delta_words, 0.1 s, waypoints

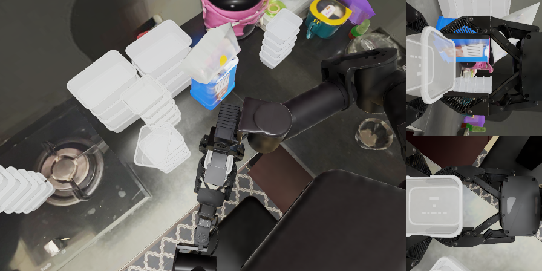R 54 797 208, 1 100 0, -97 1 24, 80. L 55 817 209, 24 0 97, 97 -1 -24, 72. Camera 891, 0 95 32, 100 0 0

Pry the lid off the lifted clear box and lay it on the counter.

R left 2 up 13 tipleft 1 close 11 L left 2 away 1 tipaway 0 close 16
